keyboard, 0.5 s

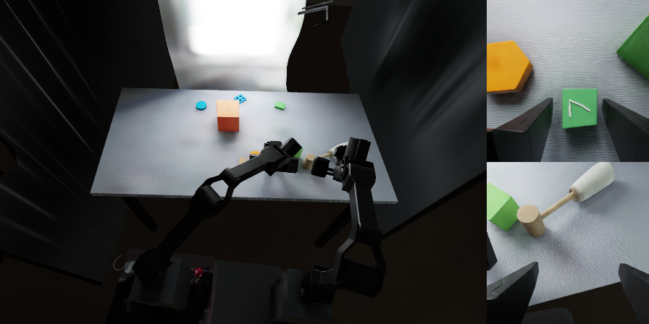R 345 769 457, 15 82 55, 96 1 -28, 69. L 144 909 573, 6 85 53, 100 -1 -8, 42. Camera 929, 2 84 54, 100 -3 0

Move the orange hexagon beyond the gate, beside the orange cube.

L> a7 r57 s5 i1 e1 z31
